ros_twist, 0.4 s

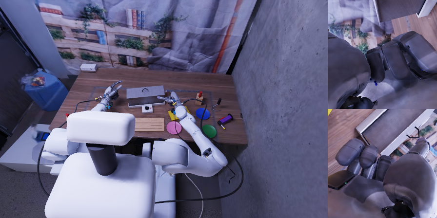R 595 -118 151, 29 84 -45, -84 45 30, 95, tips -64 -111 240, -62 -224 237, -19 -135 144, 4 -133 147, 21 -137 140. L 655 203 170, 37 -92 9, 84 30 -46, 94, tips -94 112 214, -99 227 212, -35 142 113, -14 141 109, 7 145 107. Camera -238 -211 1100, 60 6 -80, 10 -100 0

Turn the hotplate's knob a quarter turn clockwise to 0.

right_twist: {linear: {x: -0.131, y: 0.132, z: -0.003}, angular: {x: -1.13, y: 0.21, z: 0.49}}
right_gripper: {position: 0.095}
right_thumb: {thumb_x: 0.000, thumb_y: 0.000, thumb_z: 0.000}
right_index: {index_x: 0.000, index_y: 0.000, index_z: 0.000}
right_middle: {middle_x: 0.000, middle_y: 0.000, middle_z: 0.000}
right_ring: {ring_x: 0.000, ring_y: 0.000, ring_z: 0.000}
right_little: {little_x: 0.000, little_y: 0.000, little_z: 0.000}
left_twist: {linear: {x: 0.000, y: 0.000, z: 0.000}, angular: {x: 0.00, y: 0.00, z: 0.00}}
left_gripper: {position: 0.094}
left_thumb: {thumb_x: 0.000, thumb_y: 0.000, thumb_z: 0.000}
left_index: {index_x: 0.000, index_y: 0.000, index_z: 0.000}
left_middle: {middle_x: 0.000, middle_y: 0.000, middle_z: 0.000}
left_ring: {ring_x: 0.000, ring_y: 0.000, ring_z: 0.000}
left_little: {little_x: 0.000, little_y: 0.000, little_z: 0.000}
